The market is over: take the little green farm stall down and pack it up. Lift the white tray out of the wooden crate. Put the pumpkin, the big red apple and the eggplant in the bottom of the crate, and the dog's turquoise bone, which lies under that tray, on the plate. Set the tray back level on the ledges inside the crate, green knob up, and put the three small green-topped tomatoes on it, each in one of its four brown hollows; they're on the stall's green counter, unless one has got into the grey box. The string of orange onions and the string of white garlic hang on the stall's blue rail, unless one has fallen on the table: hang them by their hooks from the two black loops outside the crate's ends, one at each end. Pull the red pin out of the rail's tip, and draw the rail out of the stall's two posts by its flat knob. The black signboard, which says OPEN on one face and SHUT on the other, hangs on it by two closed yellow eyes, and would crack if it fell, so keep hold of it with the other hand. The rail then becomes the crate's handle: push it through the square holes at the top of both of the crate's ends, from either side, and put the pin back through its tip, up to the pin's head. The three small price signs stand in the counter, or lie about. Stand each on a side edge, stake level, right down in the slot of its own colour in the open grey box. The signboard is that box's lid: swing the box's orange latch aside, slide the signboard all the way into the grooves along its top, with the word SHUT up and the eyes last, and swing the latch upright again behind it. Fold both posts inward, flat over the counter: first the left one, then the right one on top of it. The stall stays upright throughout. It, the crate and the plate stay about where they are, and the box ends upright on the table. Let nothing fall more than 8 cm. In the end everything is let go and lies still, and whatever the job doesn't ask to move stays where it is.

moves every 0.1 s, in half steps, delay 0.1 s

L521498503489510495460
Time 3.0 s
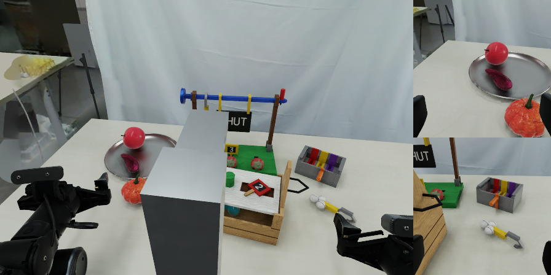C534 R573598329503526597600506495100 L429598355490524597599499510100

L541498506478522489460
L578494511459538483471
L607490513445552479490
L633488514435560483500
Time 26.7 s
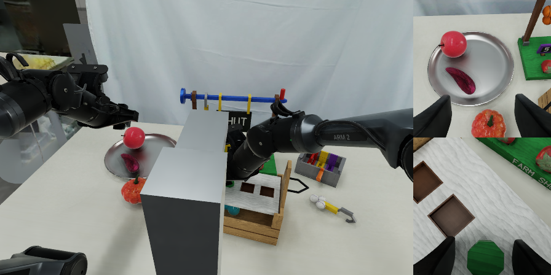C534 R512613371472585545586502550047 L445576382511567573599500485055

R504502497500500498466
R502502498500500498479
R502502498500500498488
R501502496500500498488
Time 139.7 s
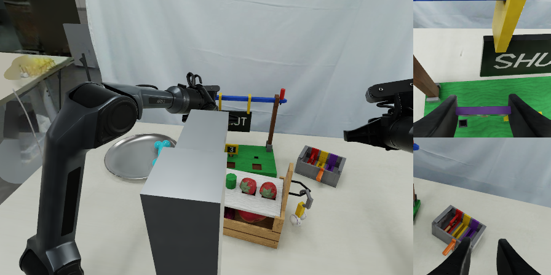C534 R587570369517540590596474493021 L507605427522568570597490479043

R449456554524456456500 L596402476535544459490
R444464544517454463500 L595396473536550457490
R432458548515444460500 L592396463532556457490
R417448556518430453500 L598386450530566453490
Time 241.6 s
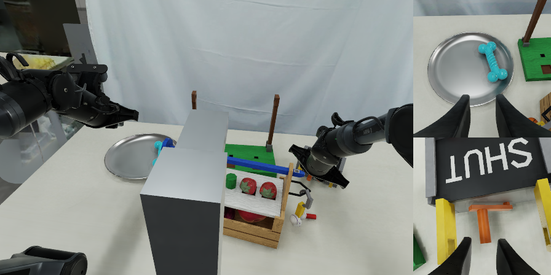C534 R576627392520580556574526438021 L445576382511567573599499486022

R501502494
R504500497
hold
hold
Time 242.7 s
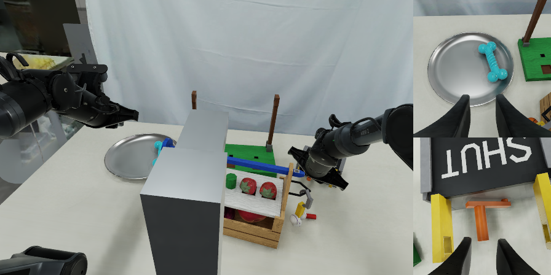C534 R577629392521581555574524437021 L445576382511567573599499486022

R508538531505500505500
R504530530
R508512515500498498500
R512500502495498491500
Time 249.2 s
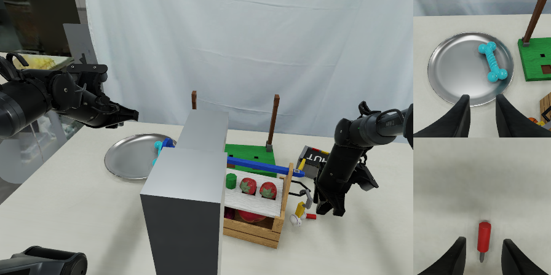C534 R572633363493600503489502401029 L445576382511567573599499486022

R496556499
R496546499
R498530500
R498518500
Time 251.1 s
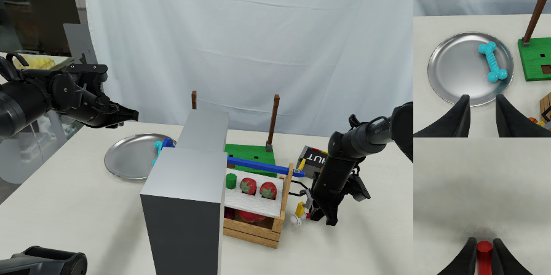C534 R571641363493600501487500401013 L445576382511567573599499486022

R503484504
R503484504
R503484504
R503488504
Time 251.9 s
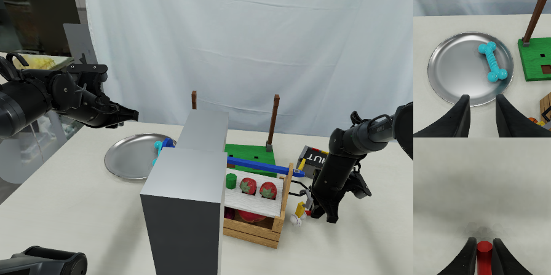C534 R571639363493600502487501401012 L445576382511567573599499486022

hold
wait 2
R500482502502496500490
R500464502504492499490
R499448506517476492490
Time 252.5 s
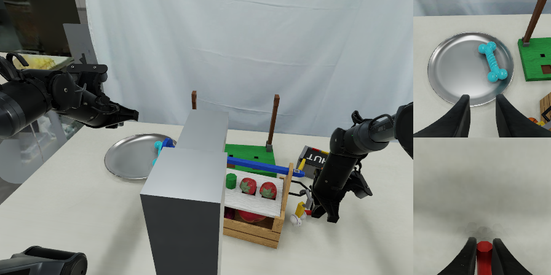C534 R571638363492600503487502401012 L445576382511567573599499486022

R497440510528458486490
R498436514543440476490
R497432519552428470490
R495430523561422463490
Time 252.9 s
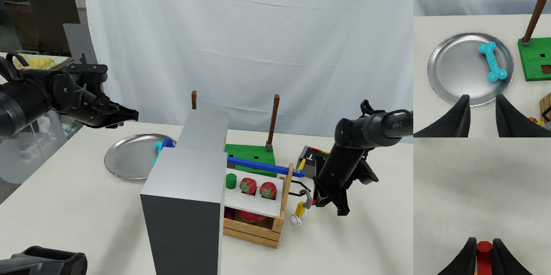C534 R571627364498598518509518402012 L445576382511567573599499486022

R493428523563422459490
R489428522565424457490
R487424520566424454490
R482422517566426452490
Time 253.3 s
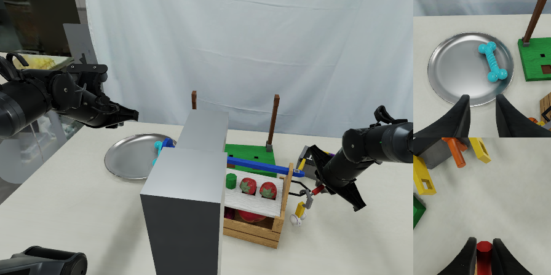C534 R572614367504584554558542430012 L445576382511567573599499486022

R478418513568426450490
R467412507568426450490
R456408500568426450490
R446402489568426452490
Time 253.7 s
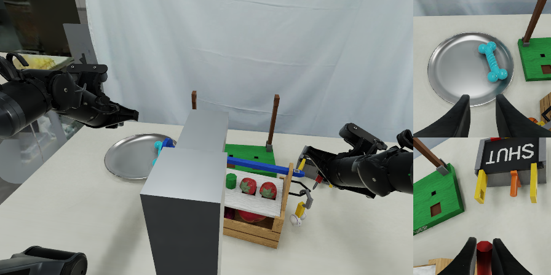C534 R569603368498562578586541470012 L445576382511567573599499486022

R439398480568428452490
R427400470565430459490
R420404461564434467490
R421422455556442480490
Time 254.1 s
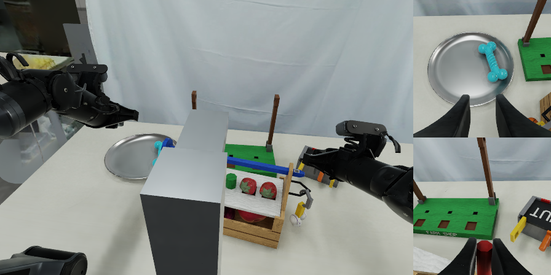C534 R561586366478533592597519516012 L445576382511567573599499486022

R421440453548448493490
R438466464533462501490
R456486474523474505490
R474506486512486502490
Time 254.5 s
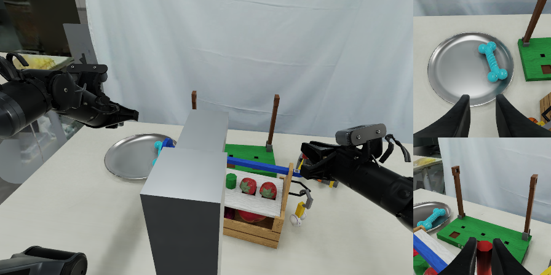C534 R550578360456513589590507544012 L445576382511567573599499486022

R485522492506492503490
R492516499505496503490
R494506499505498503490
R494498499
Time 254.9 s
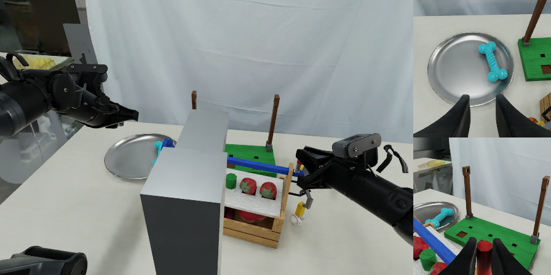C534 R548580359452511587588504547012 L445576382511567573599499486022

R494496499
R494498499
R494498499
R496498499
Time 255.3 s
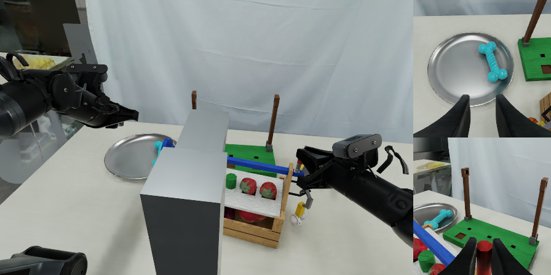C534 R548580359453510588588505547012 L445576382511567573599499486022

hold
hold
hold
hold
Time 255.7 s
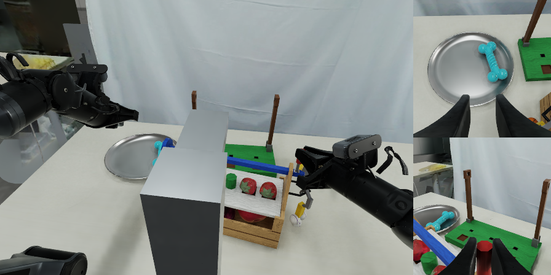C534 R548580359452509587588505548012 L445576382511567573599499486022

hold
R500504500
R500506502504500497490
R500508502503500495490
R500508500505500495490
R500510500
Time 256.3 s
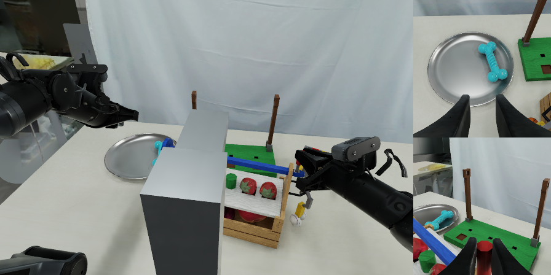C534 R548581359452508587588503548012 L445576382511567573599499486022

R498512500
R498516500
R498516500
R500518500
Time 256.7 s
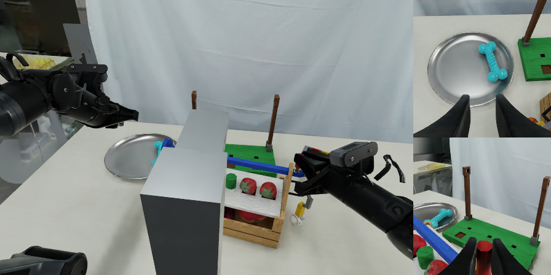C534 R548584359452508587588503548012 L445576382511567573599499486022

R500518500
R500512500
R500504500
R500502498500498498514
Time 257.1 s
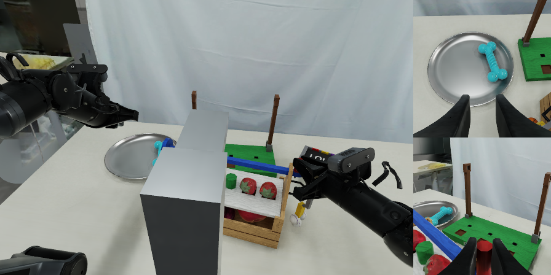C534 R548586359452507587588503548012 L445576382511567573599499486022

R500502498500498498508
hold
hold
hold
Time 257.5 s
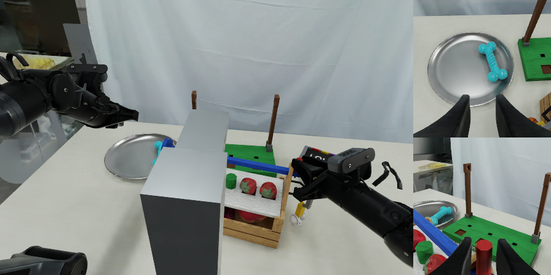C534 R548586359452508587587502548020 L445576382511567573599499486022

hold
hold
hold
hold
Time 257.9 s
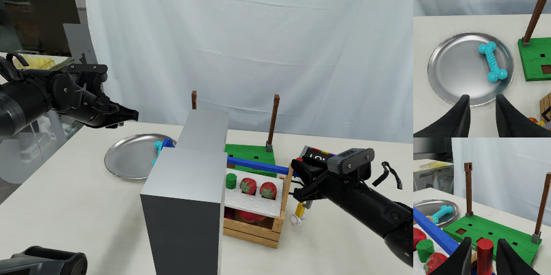C534 R547587359451508587587502549020 L445576382511567573599499486022

hold
R509498489500502502500 L514506524496502499478
R517496475 L529512550494506497478
R523494460 L551518592491508495491
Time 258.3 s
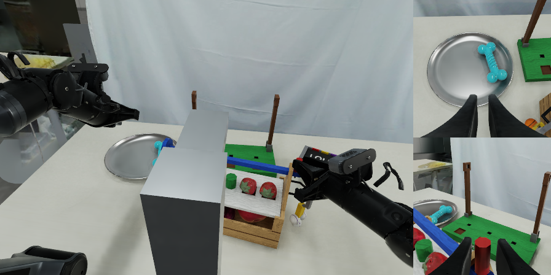C534 R549587357453508588588502547020 L447577385512569572599499485000

R521492451 L566524622491508493500
R519492461498498498500 L577526643495508493500
R516494471 L582526650499506494500
R528494498495502493500 L586528650505504493500
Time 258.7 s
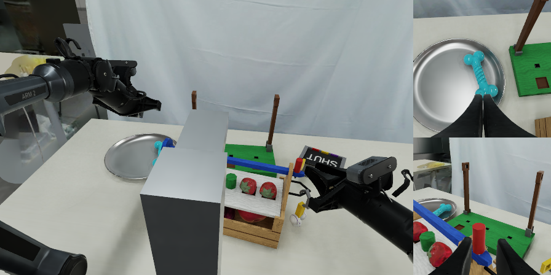C534 R553586352453508588588502547020 L456583404516573566598497480000

R539492519494504489500 L585528648509504495500
R549490560491504481500 L582526640514504496500
R555494591488506475500 L577522633516504498500
R555504630484512472480 L567516606518502499500
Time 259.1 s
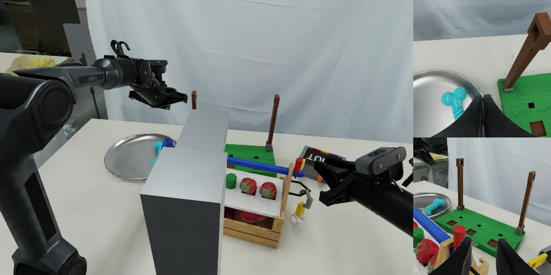C534 R559584356454514588588497547020 L471590428519571567597496477000

R547510651484518472480 L561510586518500501500
R537512666484526474493 L556502553514500502500
R532512671486532476500 L554494527512500500500
R522514673483538480500 L558490508508504499500
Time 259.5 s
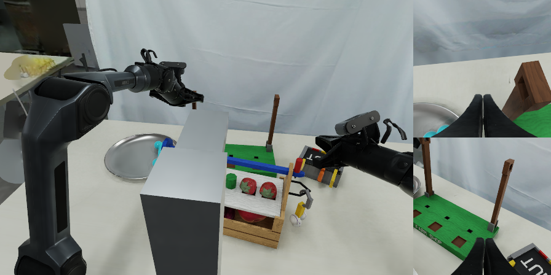C534 R565586381463528589590488541000 L481594441518567572597499476000

R514516670479544483500 L563486499504506497500
R505516677469550494500 L572490496502510498500
R498518684460554504500 L586494492500514498500
R490516645462544513500 L601506488500518500500
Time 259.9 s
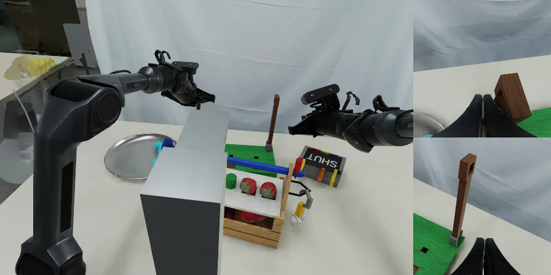C534 R567589412487542590596482522000 L490594442520566572596500473000

R482518600464530517500 L611518484498522500500
R475518564468514519500 L613532482498524498500
R473512554474508520500 L612546480498524498500
R479506539482504515500 L606560481496524499500
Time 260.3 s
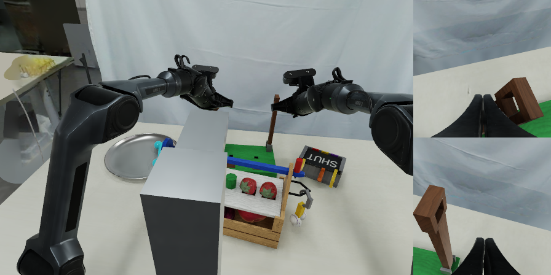C534 R564593432498558581600494506000 L507599441528567568592501462000

R484502527486502512500 L602570482496524499500
R488498512491500507500 L591582483496524501500
R490496501495500505500 L581590485496524501500
R492492497 L563596487496522501500
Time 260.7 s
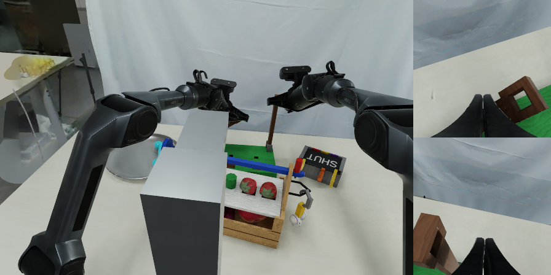C534 R563594436497562578600498506000 L519610440534569564588501452000

R494492497 L547600491496522501500
R494490497 L533588491498518500500
R494492497 L523574493498514500500
R494492499 L513558492498508500500
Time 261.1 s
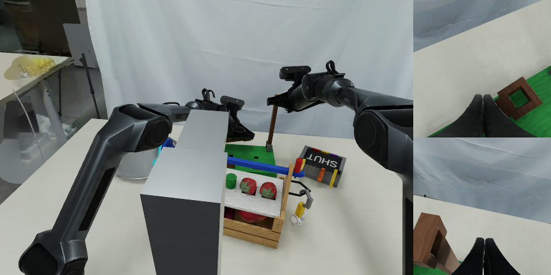C534 R563594435496563578600499505000 L526624439541570558582500442000

R494492499 L507550493496506501500
R496494499 L501538492496504503500
R498496498 L499530492
R498496500 L497522492
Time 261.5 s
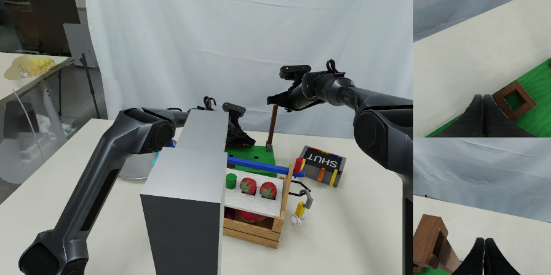C534 R563594435496563577600500505000 L528629439543570557579500439000

L497518492
L497520492
L497520492
L497518492
L497516492
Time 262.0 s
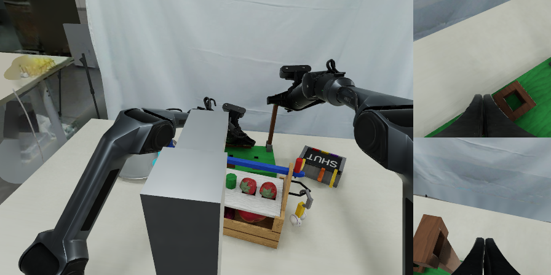C534 R563594435496563577600500505000 L528630439544570557579500439000

L497512494
L497508496
L497506496
L497506496
L497506496
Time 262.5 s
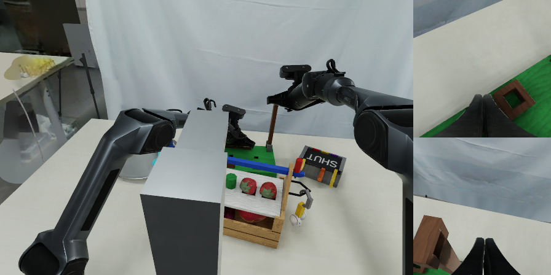C534 R563594435496563578600500505000 L528631438543570557579500439000

hold
hold
hold
L499476492
L500450484498502500500
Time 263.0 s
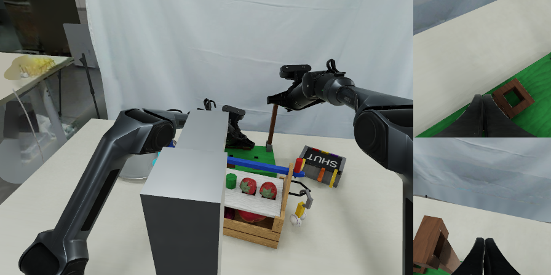C534 R563594435496563578600500505000 L528631438543570556579500439000

L491434481
L486416486502500500500
L465404483500496498500
L444402478496492501500
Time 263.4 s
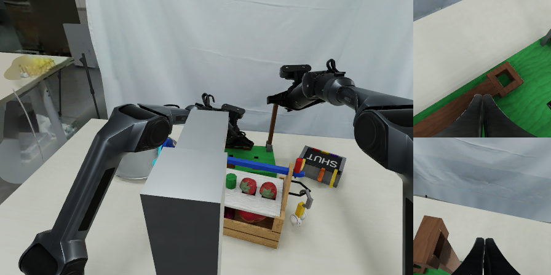C534 R563594435496563578600500505000 L525627432541576550579499438000

R478500499 L412400462492488501500
R453500498 L384398452490482499500
R437500501 L369394444492478497540
R434502503 L366392440493476495540
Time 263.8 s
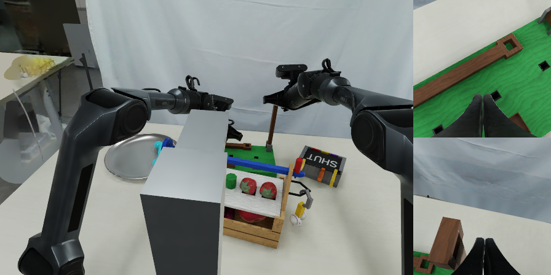C534 R559593435496563578600500506000 L511617423535582545582497442005

R424512507 L370394437499476492540
R404524509 L371396433501474492540
R390542509 L371398431507474491540
R386556510 L369400432511472490540
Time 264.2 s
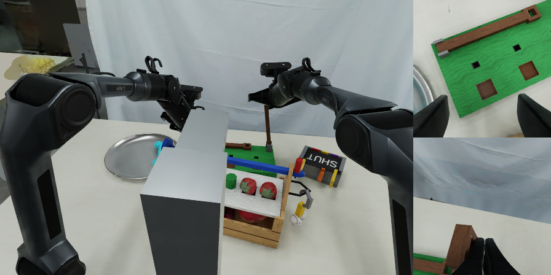C534 R547592436497562578600499505000 L489604410530585544588493453068

R392572509 L369402430519472491523
R400584508 L371404427523470493508
R412596506 L375408429530468496500
R422608505 L377412430532468498500
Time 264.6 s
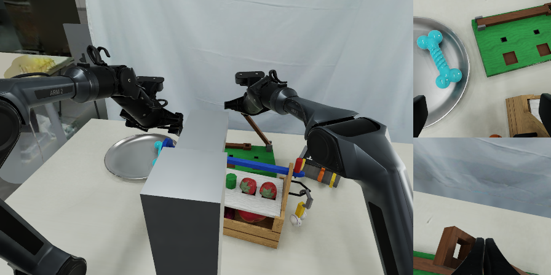C534 R531600438497562579600499505000 L468591395525581552594493467099

R438618503 L391420443533472501500
R450628503 L406428451533474501500
R468618500 L429440466529480502500
R484608498494498499500 L446450475525484503500
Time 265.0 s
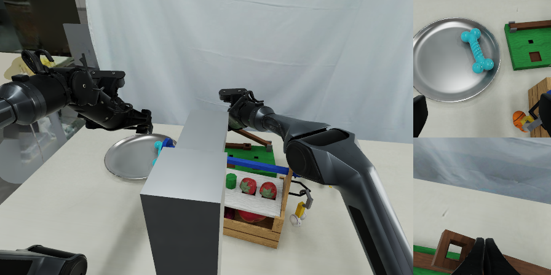C534 R519616439496561579600500505000 L450581383515573567598497481099

R493590495494498499500 L466460491518490501500
R499580494494500499500 L482468501514494502500
R503566494494500497500 L489472506512496500500
R505554493494500497500 L491472507512496500500
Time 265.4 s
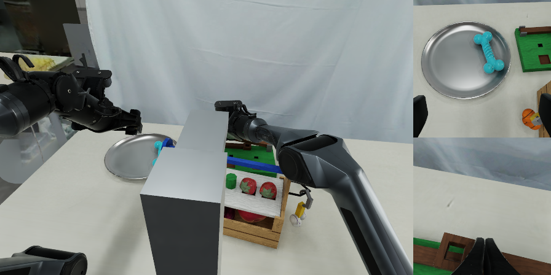C534 R518622440495560580600501506000 L447580381512571569599499484099

R507546493494500497500 L493472507512496498500
R507542493494500497500 L493472507512496498500
R507542493493500495500 L495474507512498498500
R507542493493500495500 L495478507510498499500
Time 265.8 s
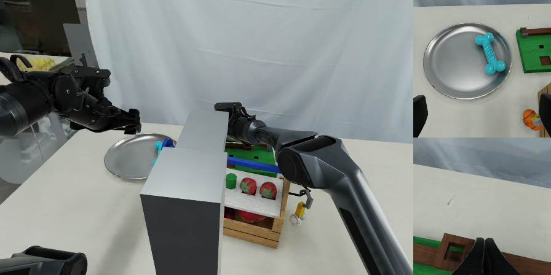C534 R517624440494560580600501506000 L446579381512570570599499485099

R507538493494502497500 L499484506508500501500
R507528493494502497500 L501490506
R505516495 L501494504
R504506497 L500496502
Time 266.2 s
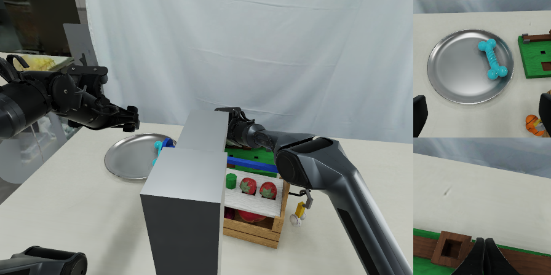C534 R518628439495562578600500506000 L445577382511568573599500485099

hold
hold
R505476495
R505452491
R506434483
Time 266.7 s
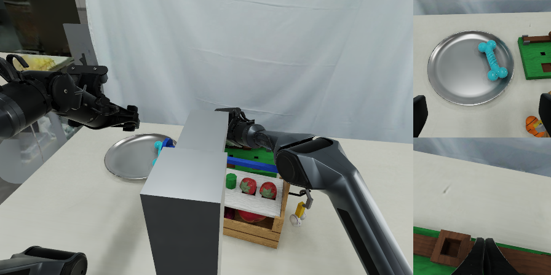C534 R518628438496563577600499506000 L445577382511568573599500485099

R504416483
R519412475501504504500
R535416465494508503500
R564418440487510506500
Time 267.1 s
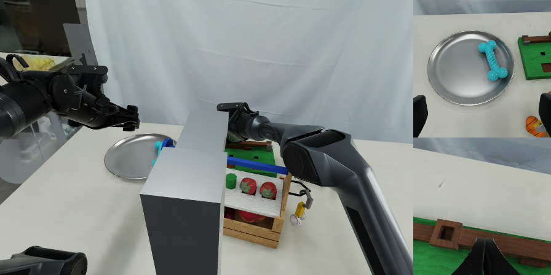C534 R521622433499567574600498504000 L445577382511568573599500485099

R588416421479512509500
R604410407480512513540
R605408400484510514540
R603410397490508514540
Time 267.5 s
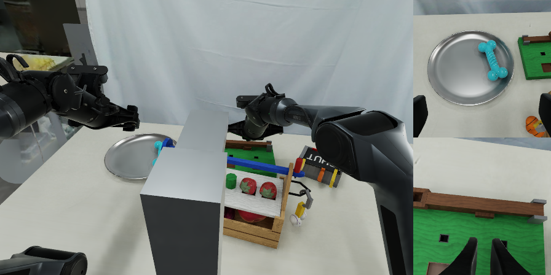C534 R538611415501579561600502496031 L445577382511568573599500485099

R600412395494506513540
R600414393498506512540
R598416393502506512539
R598416391509506509522
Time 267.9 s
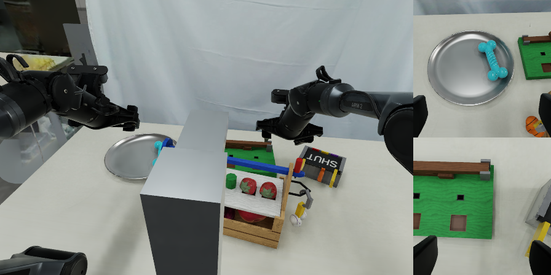C534 R554602398499583556599507491084 L445577382511568573599500485099

R598418391513506504508
R596418392520508499500
R596418390524510497500
R592422392527512490500
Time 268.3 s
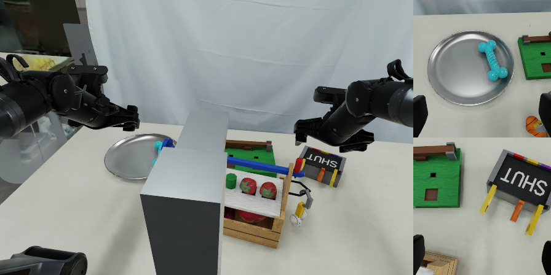C534 R571592378501581558599509487099 L445577382511568573599500485099

R589424397530512486500
R576432411530512484500
R566438424528510482500
R547446449524508485500
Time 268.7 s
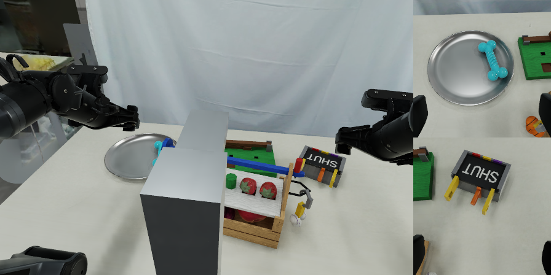C534 R586583358512573567598503480099 L445577382511568573599500485099

R535452465522506485500
R520462485517504490500
R512468498515502494500
R507470507514502496500
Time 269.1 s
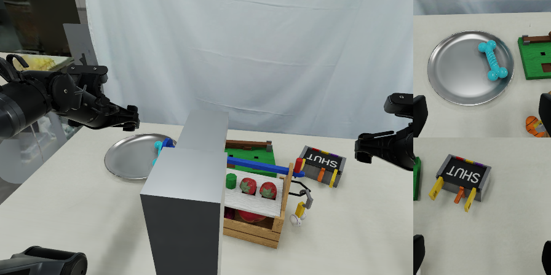C534 R590581352516570570597500477099 L445577382511568573599500485099

R505470507514502496500
R505468509514502496500
R503470510514500496500
R505474507510500497500
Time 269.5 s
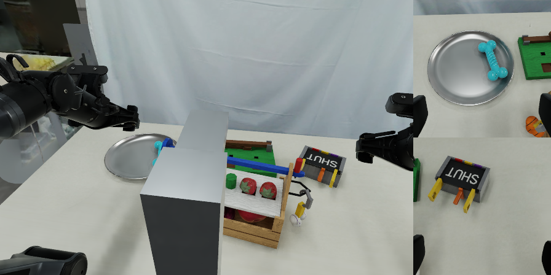C534 R590580352517569571597500477099 L445577382511568573599500485099

R503480506508500497500
R503486504
R503492504
R502496502
